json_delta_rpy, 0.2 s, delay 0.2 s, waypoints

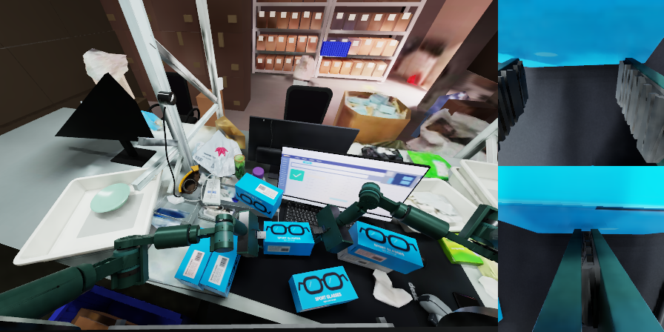R 345 -274 79, -4 34 -94, 100 -3 -5, 0. L 355 -46 68, 15 -42 -90, -98 3 -18, 51. Base. Camera 56 1 810, 72 0 -70, -1 -100 0

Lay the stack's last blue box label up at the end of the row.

{"right": {"position": {"x": 13.0, "y": 19.4, "z": 8.8}, "rotation": {"roll": 0.2, "pitch": -1.7, "yaw": 11.1}}, "left": {"position": {"x": -31.6, "y": 16.9, "z": 7.2}, "rotation": {"roll": 0.4, "pitch": 7.4, "yaw": 11.3}, "grip": 0.63}}
